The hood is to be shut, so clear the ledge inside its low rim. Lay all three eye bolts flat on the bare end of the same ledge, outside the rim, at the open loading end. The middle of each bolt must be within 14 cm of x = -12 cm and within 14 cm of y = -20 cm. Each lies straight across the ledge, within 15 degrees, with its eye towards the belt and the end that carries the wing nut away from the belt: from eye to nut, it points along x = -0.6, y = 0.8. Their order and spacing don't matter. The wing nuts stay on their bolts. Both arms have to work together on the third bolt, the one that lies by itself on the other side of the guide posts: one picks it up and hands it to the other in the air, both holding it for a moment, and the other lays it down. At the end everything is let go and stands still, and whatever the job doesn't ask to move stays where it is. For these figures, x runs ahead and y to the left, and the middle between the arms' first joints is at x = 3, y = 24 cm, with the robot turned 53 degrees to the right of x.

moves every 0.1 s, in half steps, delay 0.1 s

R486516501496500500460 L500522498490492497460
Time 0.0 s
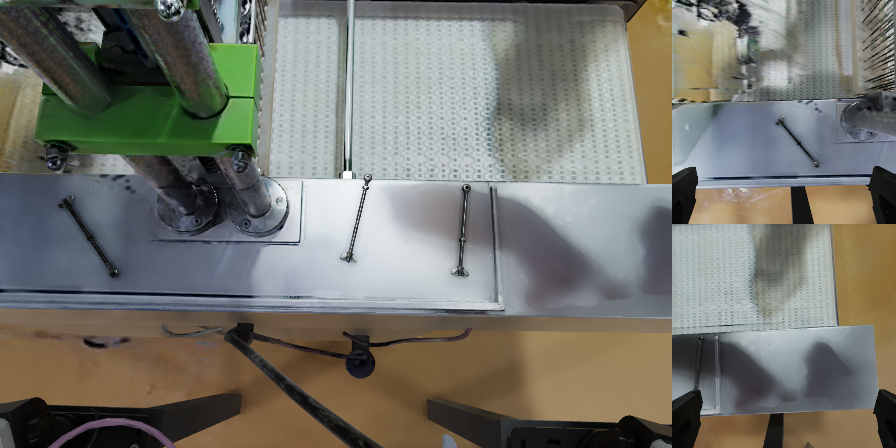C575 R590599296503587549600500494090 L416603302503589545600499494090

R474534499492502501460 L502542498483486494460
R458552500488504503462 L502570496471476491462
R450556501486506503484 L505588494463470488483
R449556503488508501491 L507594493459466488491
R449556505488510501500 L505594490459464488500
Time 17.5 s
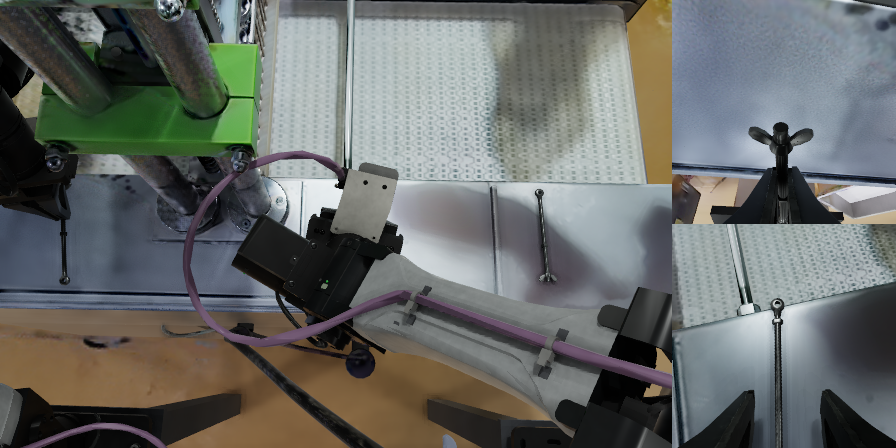C575 R509664297517577562597498476034 L418664298507594466599498514005

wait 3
R498506504
R497510508500498502500
R497514512
R499514512
R499516512
R501518512
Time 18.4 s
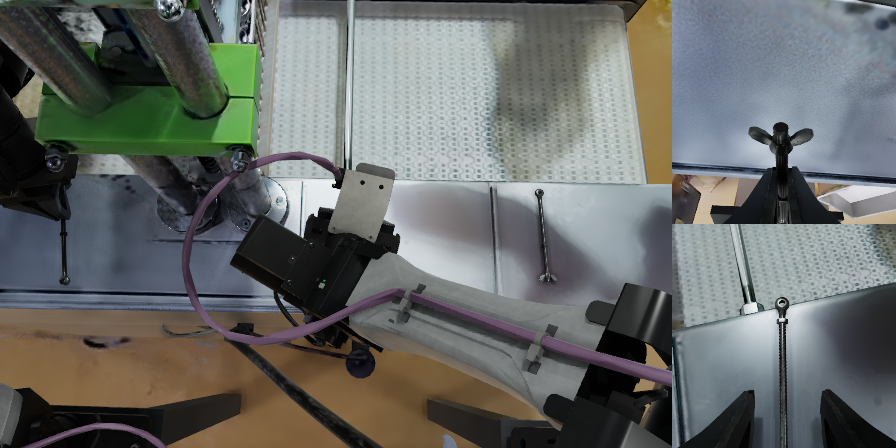C575 R508666297517577562597498476034 L418664298507594466599498514005

R501520514500496500500
R501518510
R501518508
R505520507
R507524507
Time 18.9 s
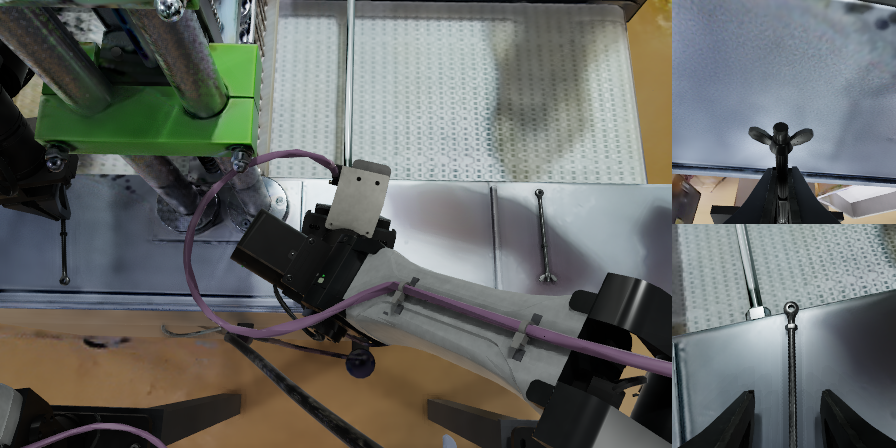C575 R507668299515576563597499477034 L418664298507594466599498514005

R510528505
R510530501
R510528499
R510528499
R510530499
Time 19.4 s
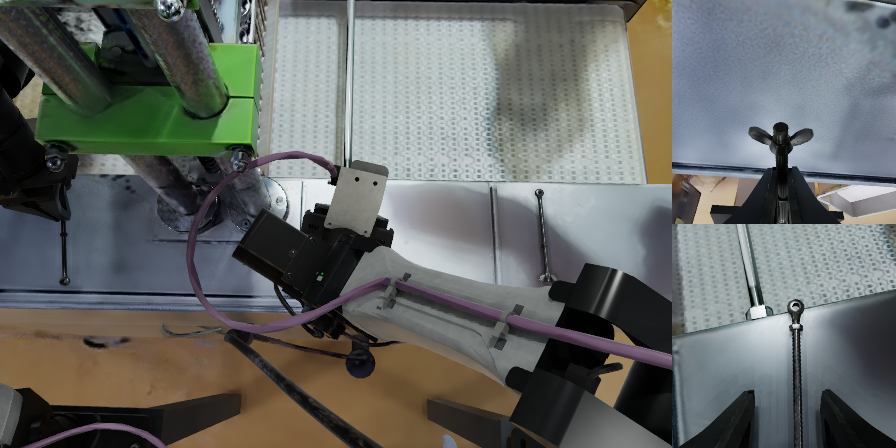C575 R507671300516576563597499477034 L419664297507594466599498514005

R510528499
R512530497
R512530497
R512528497
R510528497
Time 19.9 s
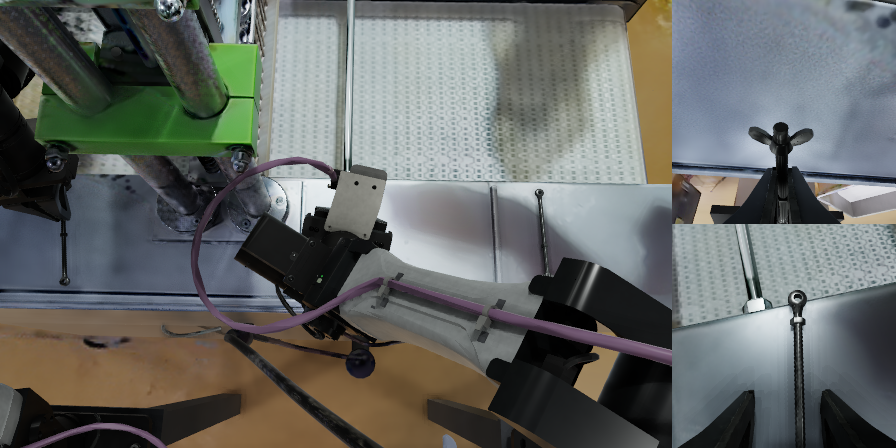C575 R507674300515576563597499477034 L419664297507594466599498514005

R512532497
R515536495494498497500
R500500500500500500500
R500500500500500500500
hold
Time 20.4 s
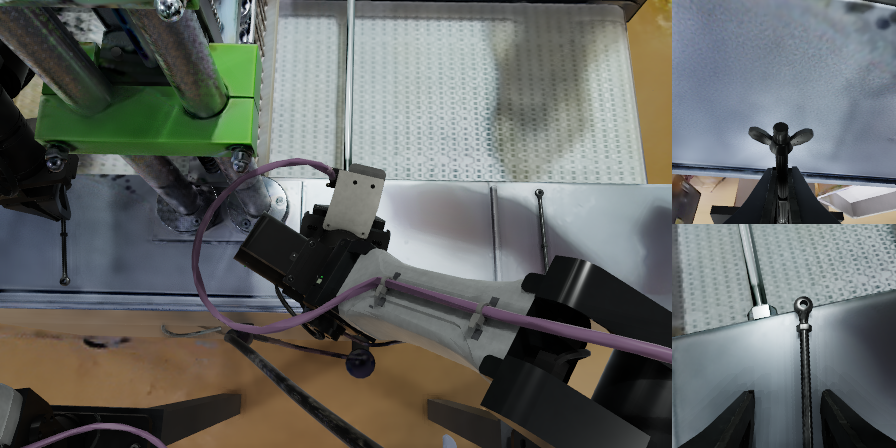C575 R506674301515574565597500477034 L418664298507594466599498514005

hold
R502502502500500500466
R502502502500500500466
R502502502500500500486
hold
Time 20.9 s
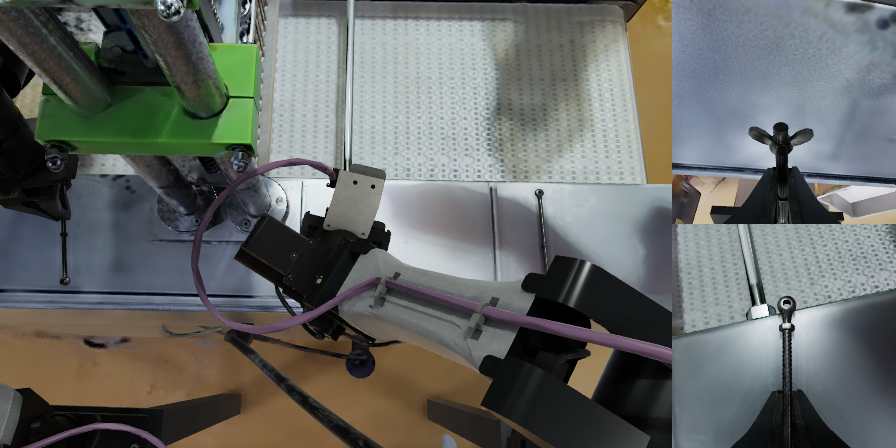C575 R506674301515574565597500477004 L418664298507594466599498514005

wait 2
R500486500
R500470500
R500450500
R498430500
R496434502
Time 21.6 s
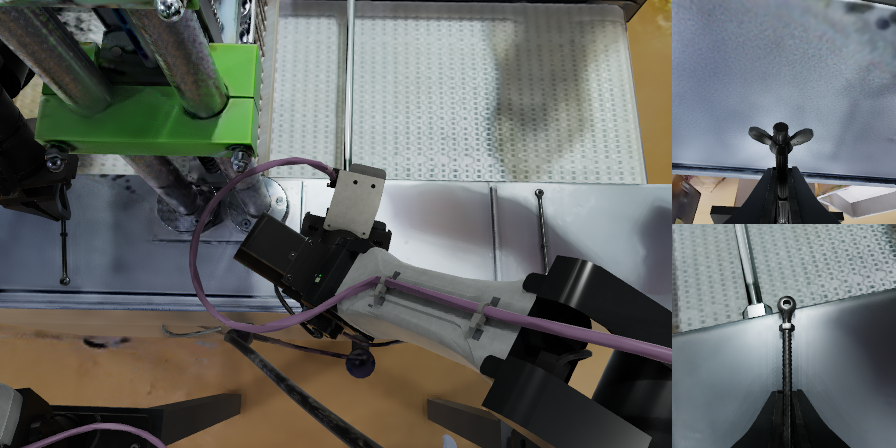C575 R507672301517575564597498477004 L418664298507594466599498514005

R496446502
R500466500
R502476498
R500476500
R498476500
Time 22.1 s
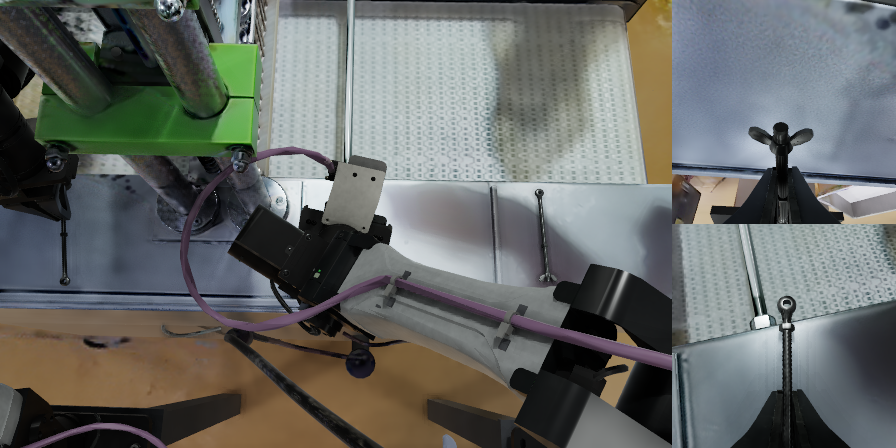C575 R507668301517575564597498477004 L418664298507594466599498514005

R498478502
R496482502
R498490502
hold
hold
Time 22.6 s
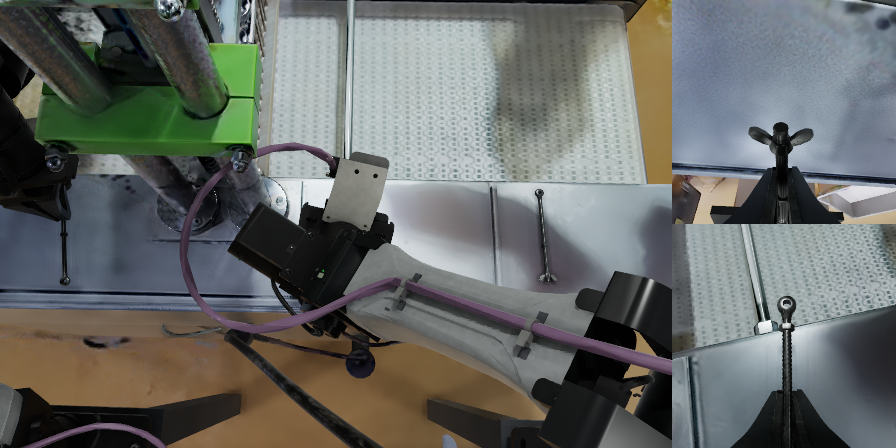C575 R506665301515574565597500477004 L418664298507594466599498514005

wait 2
R518500498 L481506490501512510497
R541500496498498500497 L464510478502522518497
R567502493498496500497 L451510471503532524497
R585504491498494500497 L444502476507540529497
R586508489498492500497 L443498486511546529497
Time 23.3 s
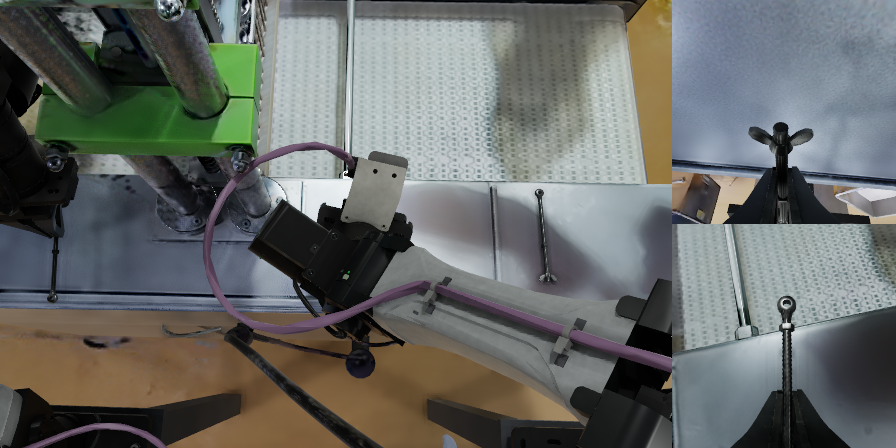C575 R516664301516574565597499477004 L414667291495593464600507503005

R579508490498490502497 L447498490513548528497
R575508492498490504497 L454498493511550525497
R575508492498488504497 L460496498514552524497
R575508492498488502497 L470496503514554520497
R573508490498486502497 L475494505514554518497
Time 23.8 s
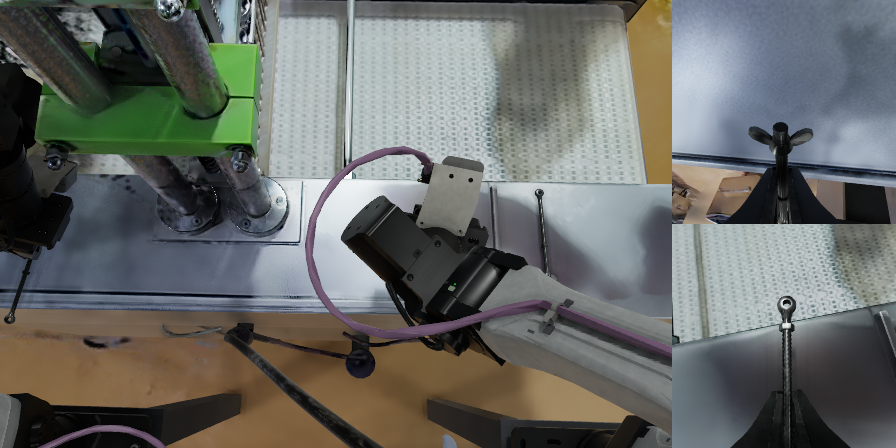C575 R535663299514575564598499479005 L407668285473592472595520474005

R571510491498486502497 L481492510514554516497
R571510489498486502497 L484492514515554514497
R571510489498484502497 L486492515513554513497
R570510489496484502497 L488492515513554513497
R570510489496482502497 L489492513513554511497
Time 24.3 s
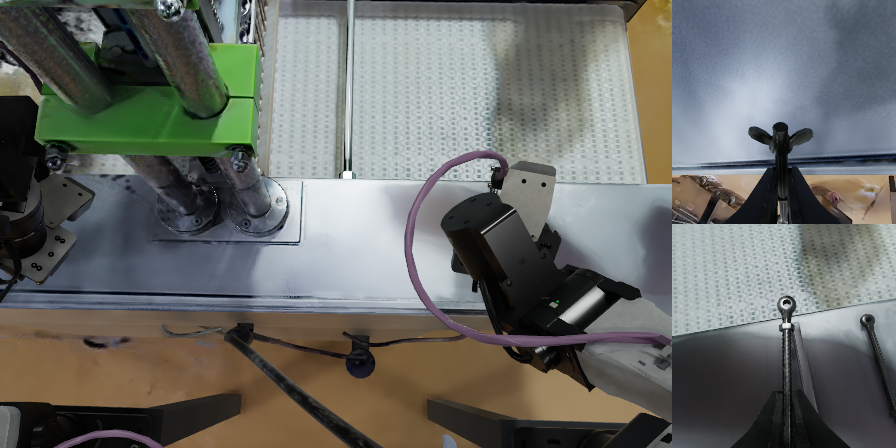C575 R553663297513576564598499482005 L405668282461591488580527447005

R567510491496482502497 L491492513513554511497
R566514487496480502497 L494490515515554512497
R564514487498480502497 L498490518513556511497
R562514488498478502497 L508490517513556511497
R559512490498476502497 L514490518511554511497
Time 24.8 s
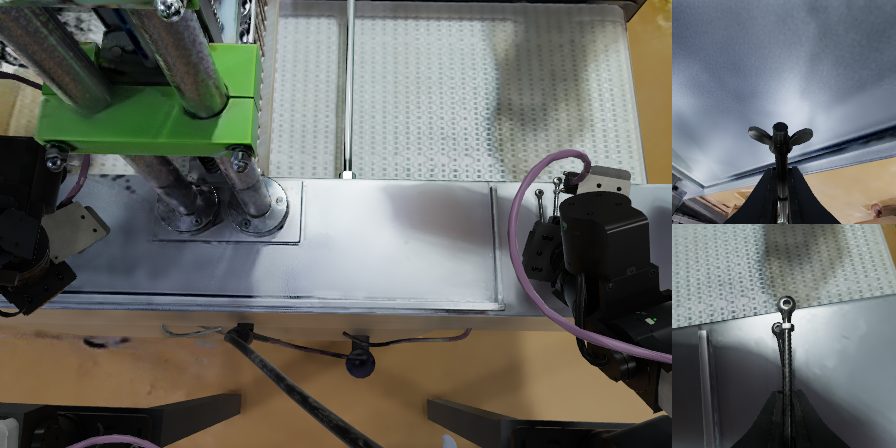C575 R572663295512577563598499482004 L405668280456590506557533425005

R557510492498474502497 L530488517509554509497
R555510492498472504497 L540488518507552507497
R553512490498472504497 L557488516506550505497
R551512489498472504497 L565488513504546504497
R549516491500470504497 L571490509502540502497
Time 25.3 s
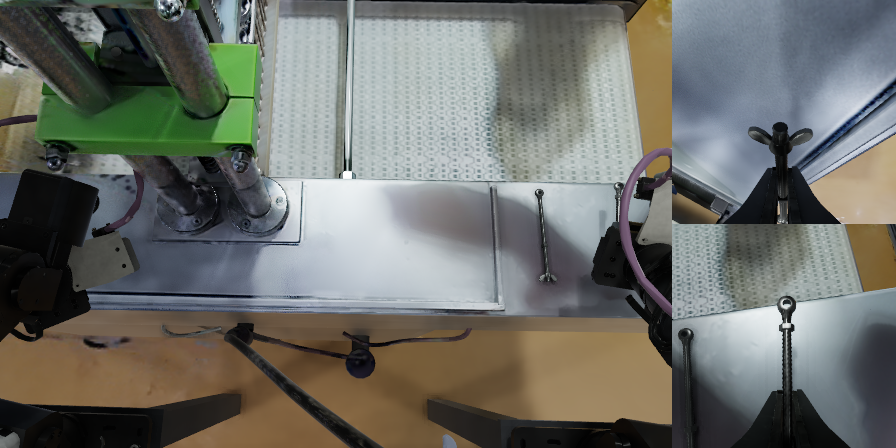C575 R590663292512577562599498484004 L415667281459589522526535410005

R549518495500470504497 L574490508500532502497
R526534505504472504497 L574488506500526502497
R502544516508474505497 L575486510500522500497
R484542520512478503497 L579484514500520498497
R482538516512484503497 L579484512500518498497
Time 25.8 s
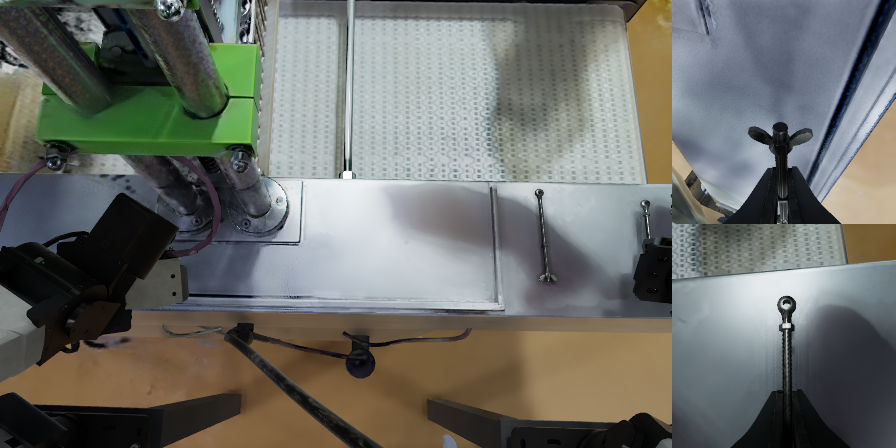C575 R598671290505581558600499492004 L430667280465589529502531405005

R486518515512488501523 L583486511498518498497
R490504517512490501523 L584488509498516496497
R487482509510492505525 L584490507496516496497
R483466504505494507508 L586490505496516496497
R470446503499492510500 L586490505494516497497
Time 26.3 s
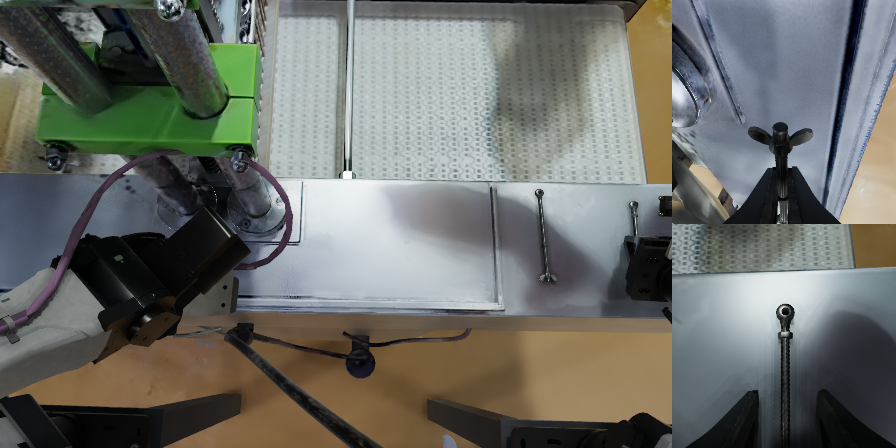C575 R598671291505579561600498495033 L446666281469590531486528405005

R459434506493490511500 L588492505494516497497
R432456499478488518500 L586492505494516497497
R411486489463488522500 L586494503494516499497
R400512479453490527500 L586492503494516499497
R402520476449494527500 L586494501494516499497
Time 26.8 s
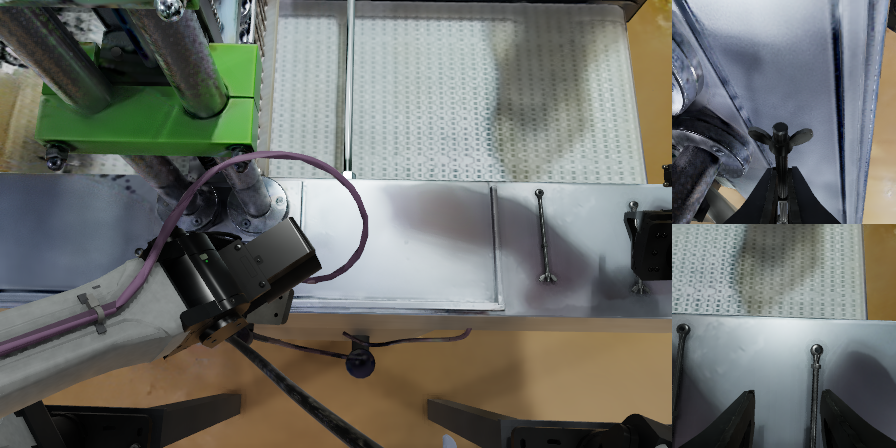C575 R588657295496582557600501505033 L463665281473591532472524407005

R406520478449496525500 L584494501494516499497
R408516480451498523500 L582494501492518501497
R408512480454498521500 L584494501492520501497
R409508482454498521500 L584494501492522501497
R409508482452496521500 L585494499492528503497
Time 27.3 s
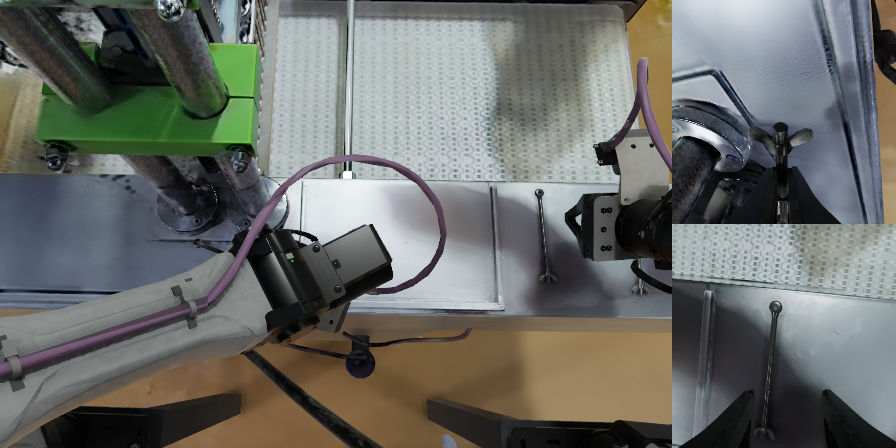C575 R571657295484593533599513511033 L480664282477592532461521411005

R407508482452496521500 L585496499492534503497
R404506480452494521500 L579496498492542503497
R400504477451494523500 L573496498492546503497
R400504477449494523500 L561494498494550503497
R400504475447494523500 L556494502496552502497
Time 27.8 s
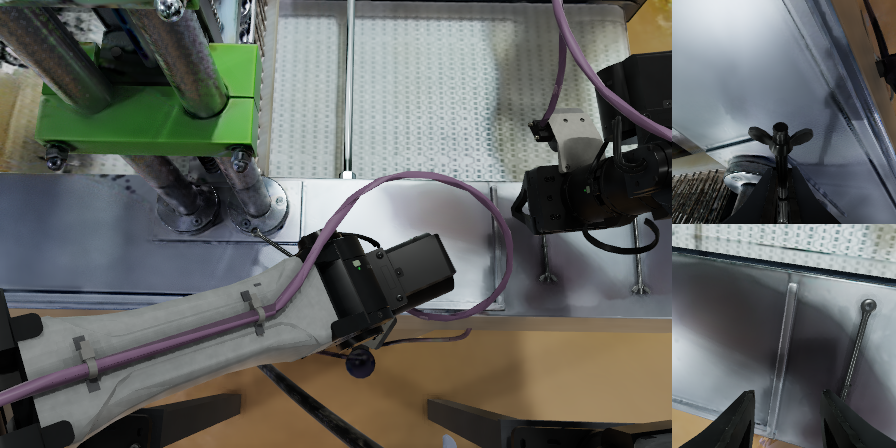C575 R554655297475597509596523514033 L493663281483593533440517422005

R400504473447494523500 L550496503498554500497
R400502471447494523500 L550496505498556496497
R401500469445494522500 L548494505501556494497
R401500469446494520500 L542492502501556492497
R401500467448494519500 L540486502501558490497
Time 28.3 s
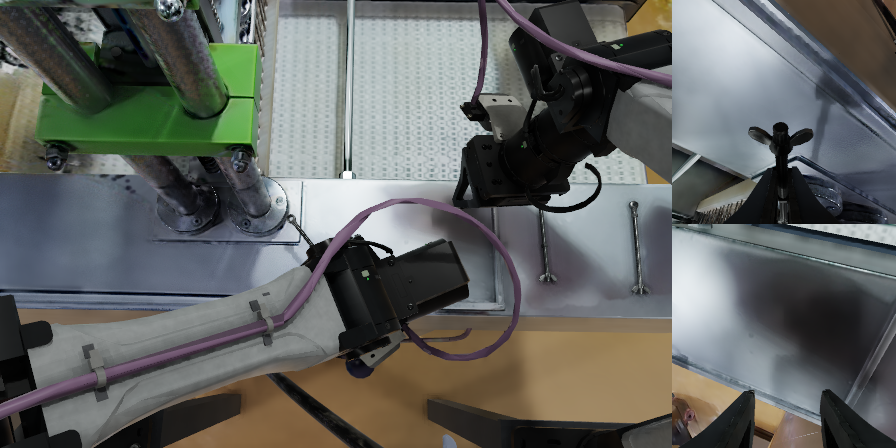C575 R537653300467593485592536515033 L498664281491593535418513444005

R405500464452496517500 L546478503501556488497
R432502463460500514500 L542476504503542488497
R439502465465502510500 L540478506503538488497
R445504470469502509500 L534482504503536488497
R442506476473502507500 L532482503501534488497
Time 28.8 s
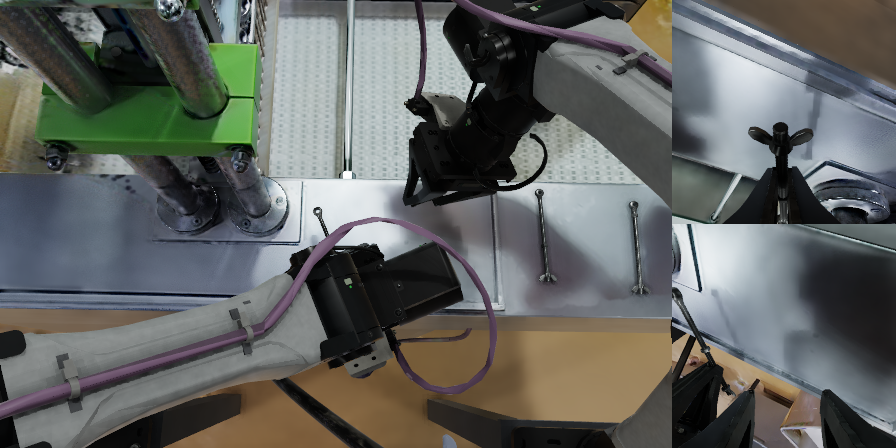C575 R524652299462588471589543513033 L501663282500593536406512468005

R448510474475502505500 L530480505501528488497
R459512474476504503500 L529480507501524488497
R464512476477504504500 L528480505503520488497
R466514476479504504500 L526482505503518490497
R468514477479504504500 L523482506501516490497
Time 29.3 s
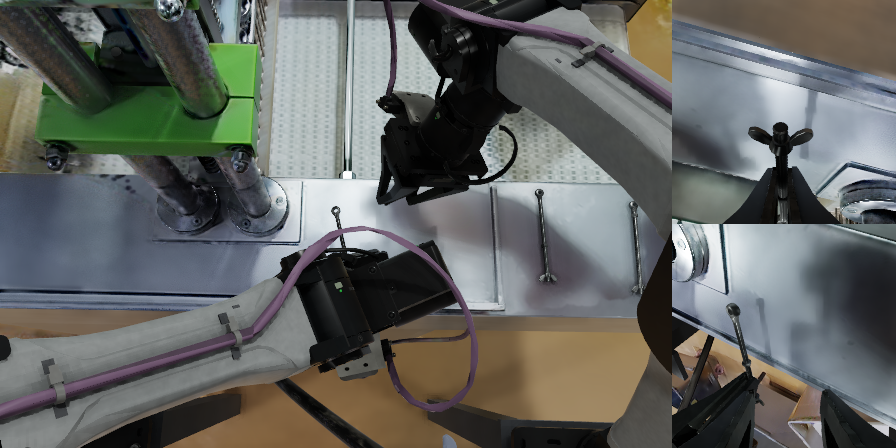C575 R517652299461586468589544513033 L504663281506594535403513482005

R468514479481504504500 L523480506501514488497
R468514481482504502500 L523480506501514488497
R470514481482504502500 L521480508501512488497
R474516481482502502500 L519480508501510488497
R482516480482502502500 L517482510501506488497
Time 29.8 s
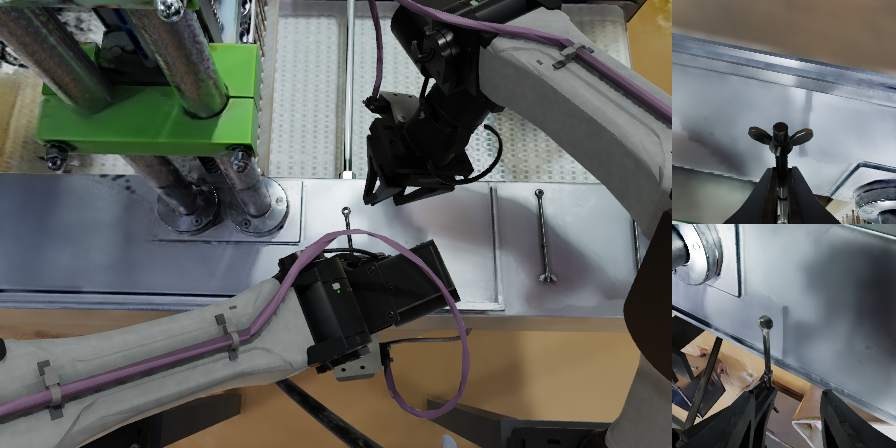C575 R514651299461586468589545512033 L505663281509594533401513489005

R486516478482502502500 L515482510503502490497
R488516479482504502500 L515482510503502490497
R488516479482504502500 L515482510503500490497
R488516479484502502500 L513484509503500490497
R490514481486502503500 L509488507501500492497
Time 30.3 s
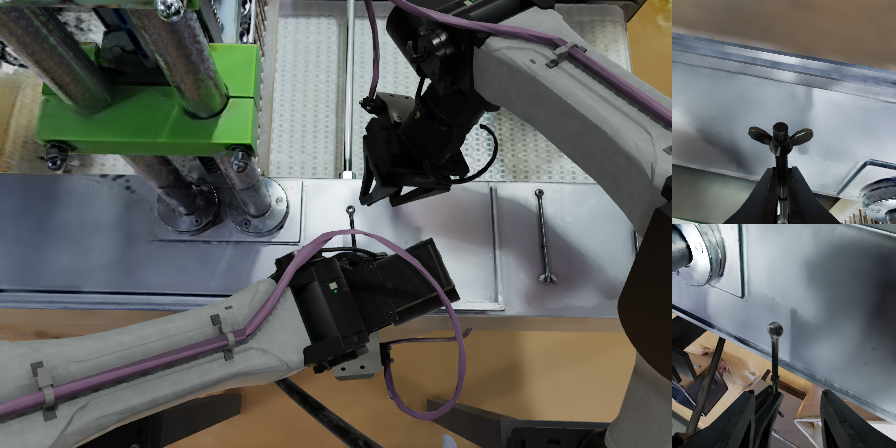C575 R513652298460585465589545510033 L506662281512593534402516491005

R494508485490502503500 L506494505
R497502490494502501500
R501502494
R503504494
R504504496
